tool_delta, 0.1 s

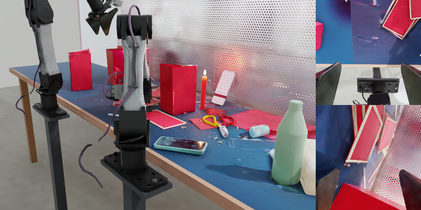R -49 347 1209, -13 44 89, -5 -90 44, 87. L -248 91 1382, 38 88 29, 62 0 -79, 87. Camera 399, 0 30 95, 100 0 0

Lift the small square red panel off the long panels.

R502495507499499500500 L500500500
